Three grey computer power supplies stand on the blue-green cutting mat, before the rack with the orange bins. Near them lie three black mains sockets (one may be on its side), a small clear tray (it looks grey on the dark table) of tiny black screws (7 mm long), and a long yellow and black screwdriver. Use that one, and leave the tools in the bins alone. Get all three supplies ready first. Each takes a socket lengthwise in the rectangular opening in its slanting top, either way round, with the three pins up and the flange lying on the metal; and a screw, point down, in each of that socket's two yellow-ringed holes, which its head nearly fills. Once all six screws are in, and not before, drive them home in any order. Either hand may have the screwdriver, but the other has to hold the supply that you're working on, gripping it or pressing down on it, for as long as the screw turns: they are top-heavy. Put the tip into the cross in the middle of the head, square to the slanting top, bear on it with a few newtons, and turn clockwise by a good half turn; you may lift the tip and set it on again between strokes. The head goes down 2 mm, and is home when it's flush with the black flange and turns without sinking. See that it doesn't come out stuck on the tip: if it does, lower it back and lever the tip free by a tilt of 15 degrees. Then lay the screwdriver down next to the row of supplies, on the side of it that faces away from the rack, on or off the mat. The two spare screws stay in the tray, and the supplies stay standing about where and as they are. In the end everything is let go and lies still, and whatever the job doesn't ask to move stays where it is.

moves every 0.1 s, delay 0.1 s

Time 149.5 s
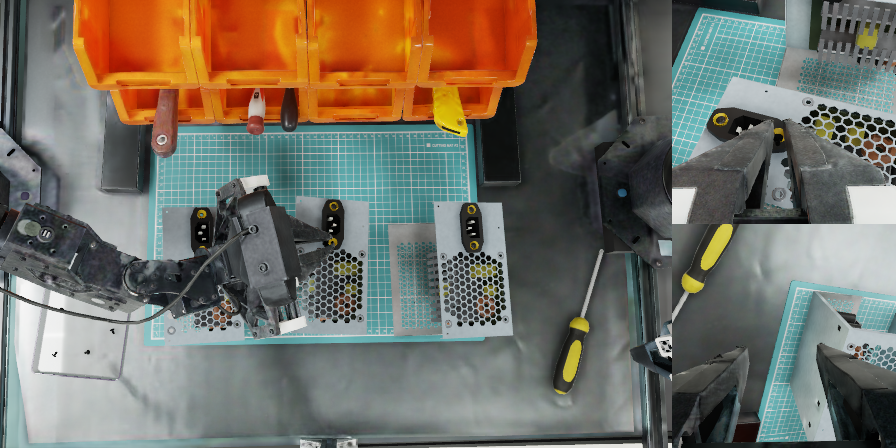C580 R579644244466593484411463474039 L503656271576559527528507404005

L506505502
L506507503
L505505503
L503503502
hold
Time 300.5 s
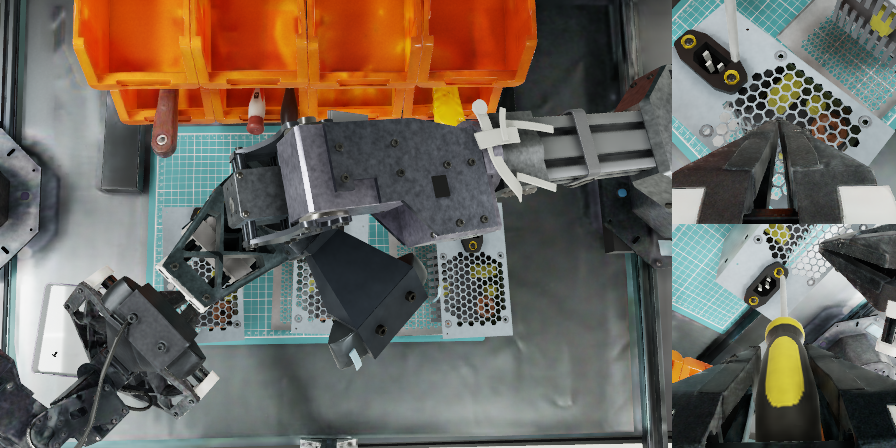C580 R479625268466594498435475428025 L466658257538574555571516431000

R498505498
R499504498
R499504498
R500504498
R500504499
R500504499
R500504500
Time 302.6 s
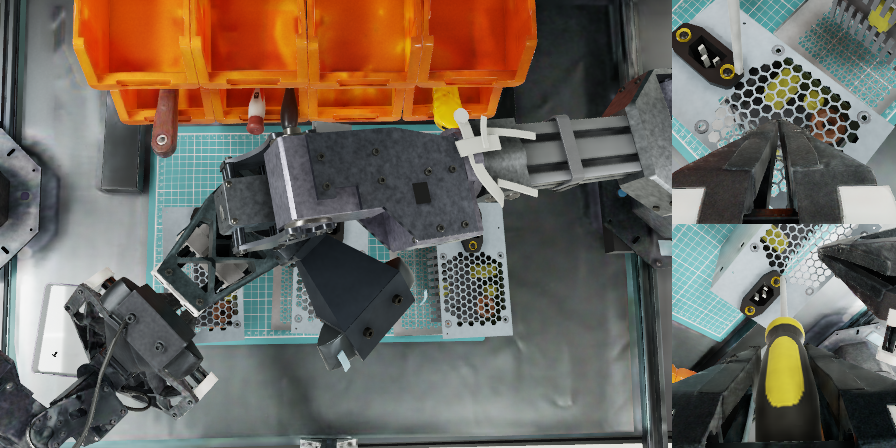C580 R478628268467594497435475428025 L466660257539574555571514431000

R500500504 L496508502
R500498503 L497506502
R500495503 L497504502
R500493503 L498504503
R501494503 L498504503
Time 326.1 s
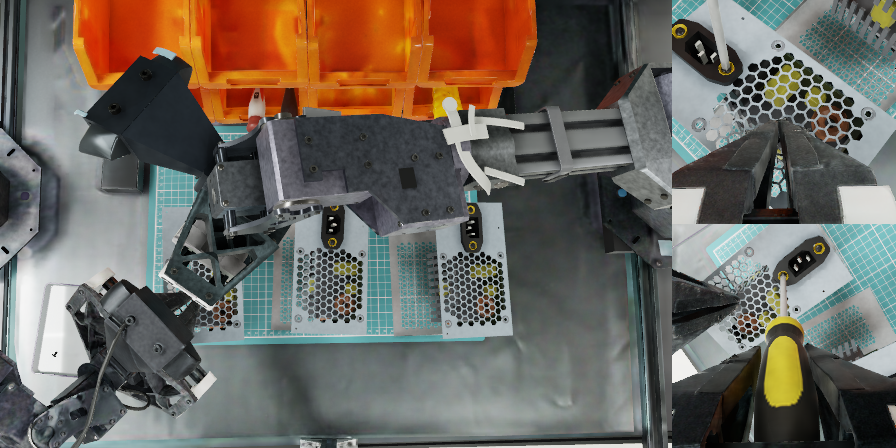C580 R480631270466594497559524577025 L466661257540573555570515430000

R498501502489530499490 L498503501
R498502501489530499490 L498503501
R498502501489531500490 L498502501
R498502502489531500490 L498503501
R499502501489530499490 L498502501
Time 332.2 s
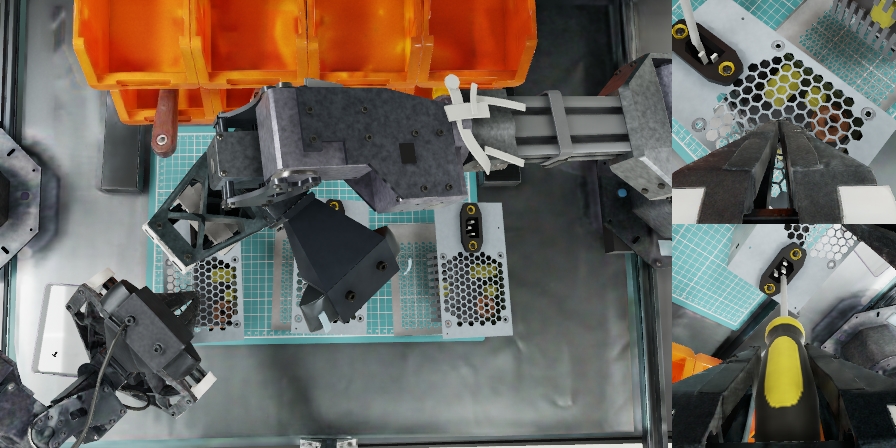C580 R477629276467594499430475433025 L466661257540573555570515430000

R503496506 L498502501
R503495505 L498503501
R503496504 L498502501
R503497505 L498502501
R504496502 L498502501
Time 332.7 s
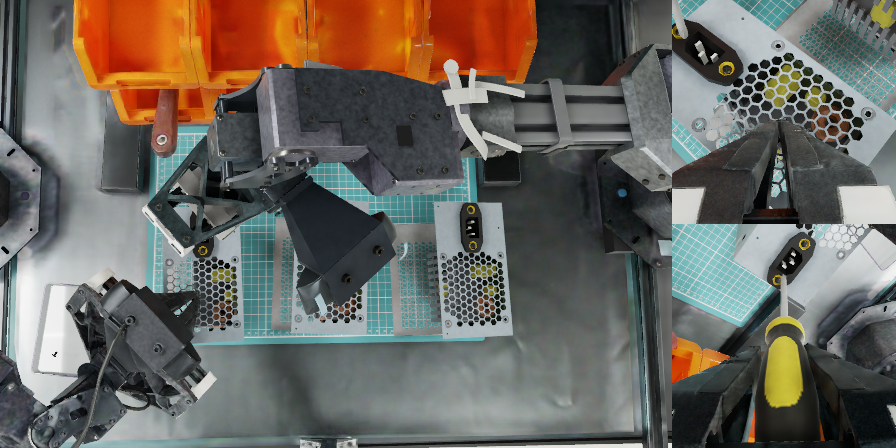C580 R476630278467594499430474433025 L466661257540573555570515430000

R504495501 L498503501
R504494500 L498503501
R503494501 L498503501
R503494501 L498503501
R504493500 L498503501
R503495501 L498503501
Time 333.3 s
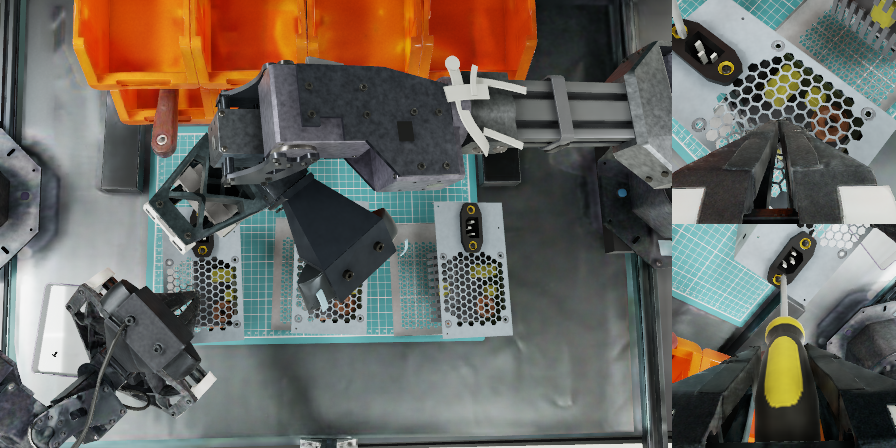C580 R476629279466594498430473433025 L466661257540573555570515430000

R502497500 L498502501
L498503501
L498503501
L498503501
L498503501
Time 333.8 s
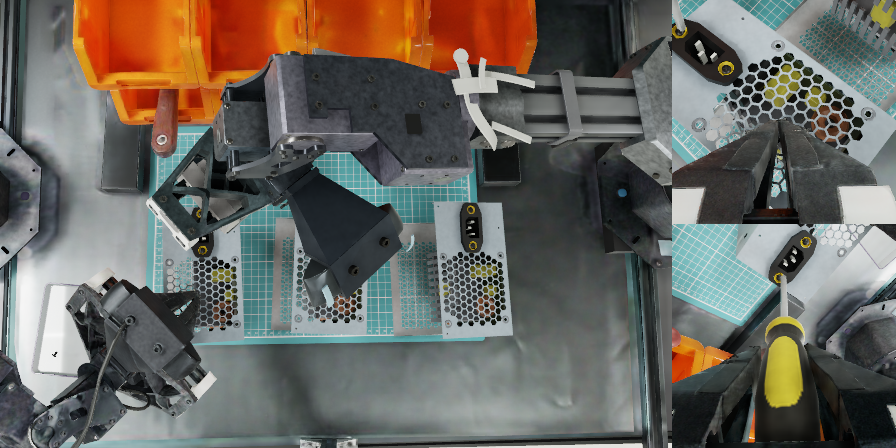C580 R477628279466594497431473433025 L466661257540573555570515430000

R500500501 L498503501
R500500503 L498503501
R500501504 L498503501
R499503505 L498502501
R499503503 L498502501
R499502502 L498503501
R499502501 L498503501
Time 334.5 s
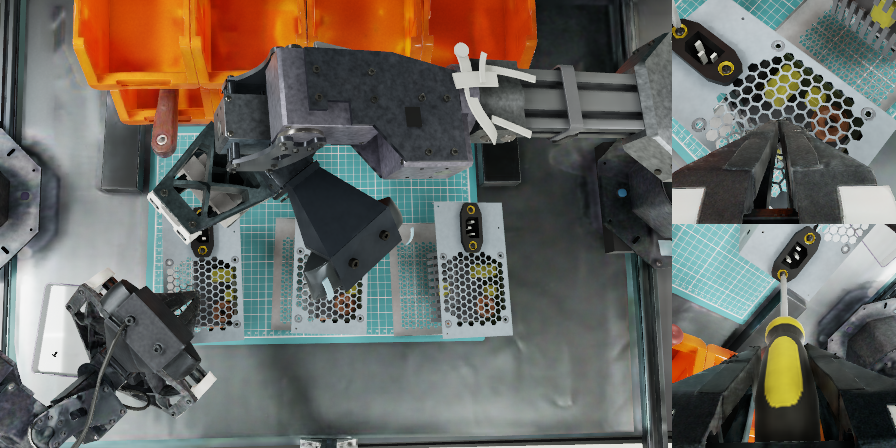C580 R477629280466594498431473433025 L466661257540573555570515430000

R500503500 L498502501
R500503500 L498503501
L498503501
L498503501
L498503501
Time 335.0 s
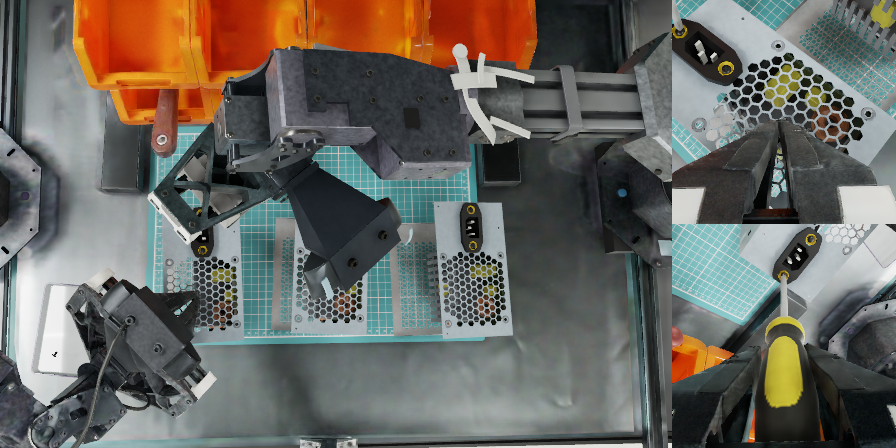C580 R477630280466594497431473433025 L466661257540573555570515430000

L498503501
L498503501
L498502501
L498502501
L498503501
R499502500 L498503501
R499502500 L498502501
R500502500 L498503501
R500503500 L498503501
R500503501 L498503501
R500503500 L498503501
R500503500 L498503501
R500503501 L498502501
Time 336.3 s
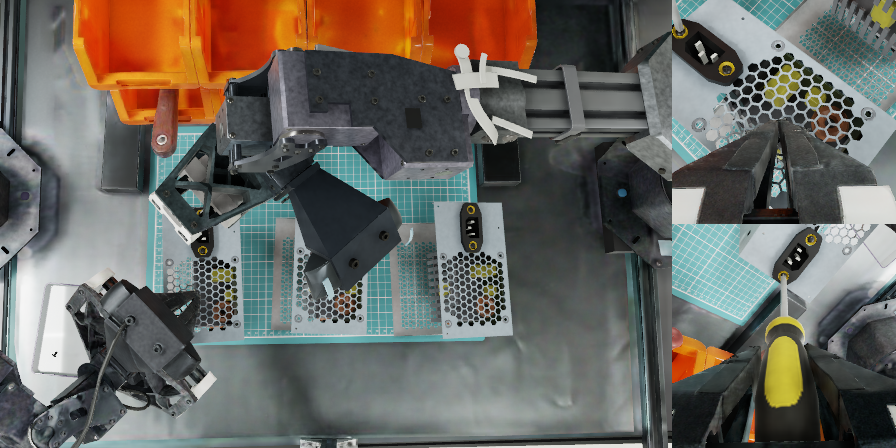C580 R477630280465594497431472433025 L466661257540573555570515430000

R500502501 L498503501
R500503501 L498503501
R500503501 L498503501
R500503500 L498502501
R499503501 L498502501
R499503501 L498503501
R499503501 L498503501
R499503501 L498503501
R500502501 L498503501
L498502501
R499502500 L498502501
L498503501
R499502501 L498503501
L498503501
L498503501
L498503501
R499501500496512499490 L498503501
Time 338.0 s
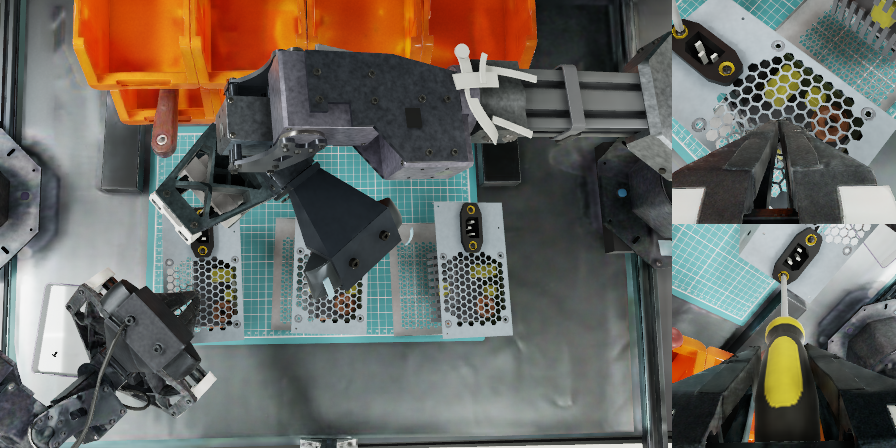C580 R477630280465594497431472433025 L466661257540573555570515430000

R499501499492523499490 L498503501
R500501499489530499490 L498503501
R500501499489531500490 L498503501
R499502498489530500490 L498503501
R500502499489530499490 L498502501
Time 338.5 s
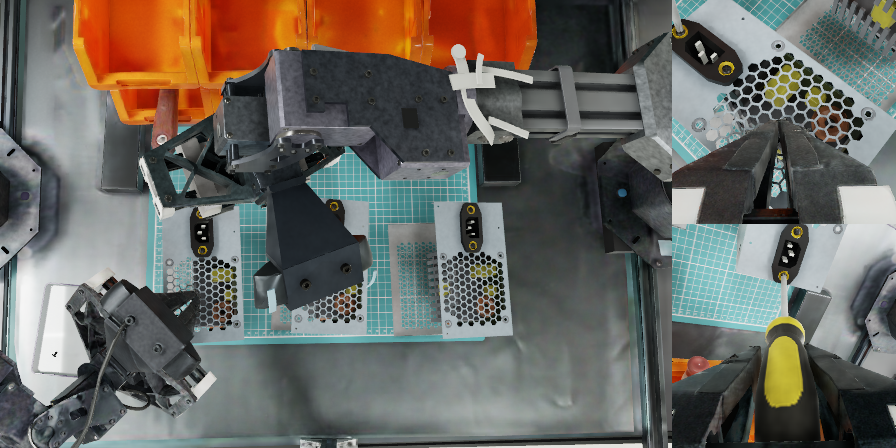C580 R477630281466594497410466473025 L466661257540573555570515430000

R500502499489531499490 L498503501
R500501498489531499490 L498502501
R499500498489531500490 L498502501
R499500498489530500490 L498503501
R499501498489530499490 L498503501
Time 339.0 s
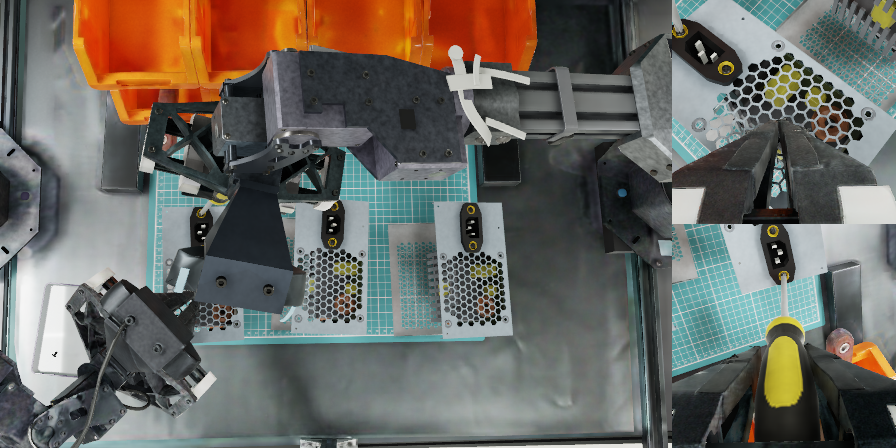C580 R477631281466594497409468524025 L466661257540573555570515430000

R499500498489530500490 L498503501
R499501498489531500490 L498503501
R499500498489531500490 L498502500
R499500498489530500490 L498503501
R499501498489530500490 L498502501
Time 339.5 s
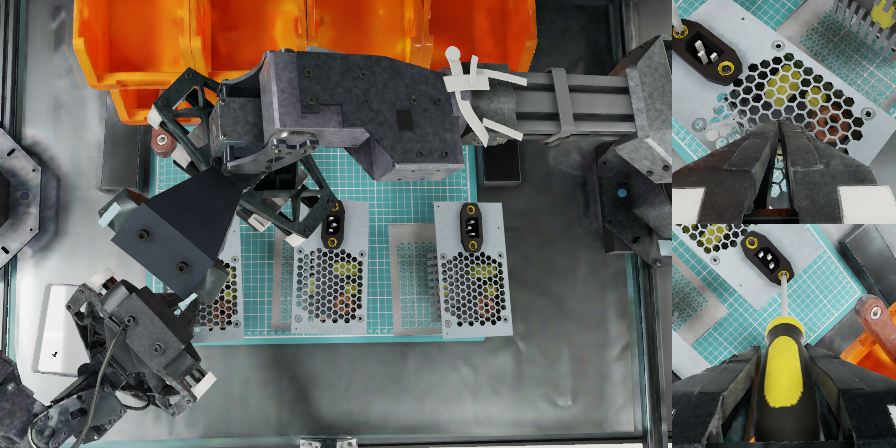C580 R478631282466594497429476566025 L466661257540573555570515430000

R499500499489531500490 L498503501
R499500499489531500490 L498503501
R498500499489530500490 L498502501
R498500499489530500490 L498503500
R498500499489531500490 L498502501
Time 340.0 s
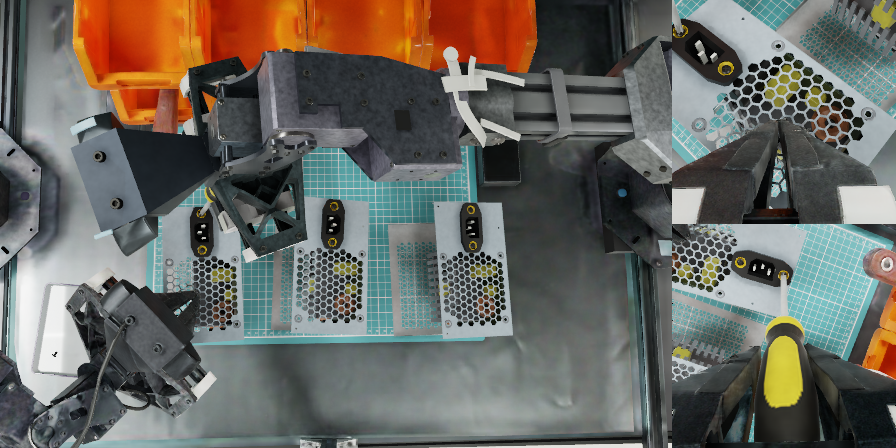C580 R479631281466594497473493596025 L466661257540573555570515430000

R499500500489531500490 L498503501
R499501500489530500490 L498503501
R498501500489530500490 L498503501
R498501500489531500490 L498503501
R498500501489531500490 L498503501
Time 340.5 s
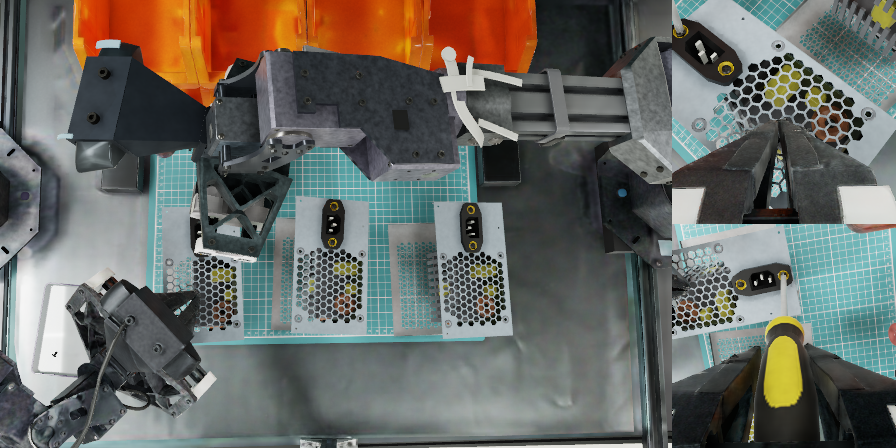C580 R479631281466594497517509598025 L466661257540573555570515430000

R499500500489531500490 L498502501
R499500501489531500490 L498503501
R499500501489531500490 L498503501
R499501501489530500490 L498503501
R499500501489530500490 L498502501
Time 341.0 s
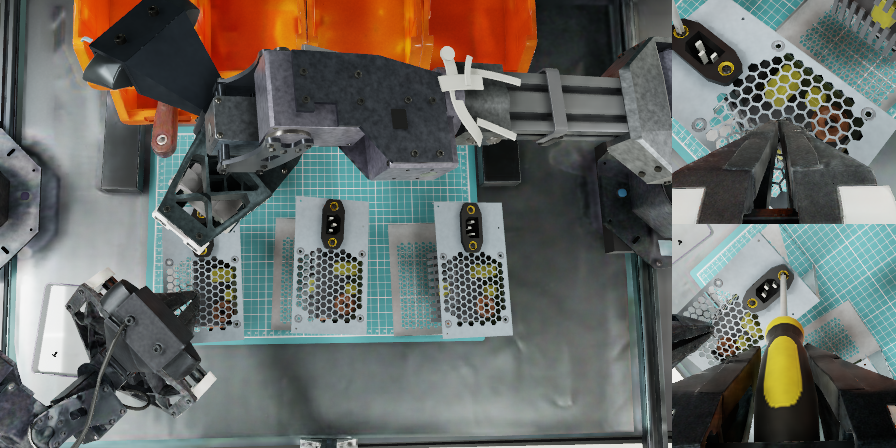C580 R479631280466594497565525572025 L466661257540573555570515430000

R499500502489530500490 L498503501
R499501501489531500490 L498503501
R499501501490531500490 L498503501
R500501501490531500490 L498503501
R500501501490530500490 L498502501
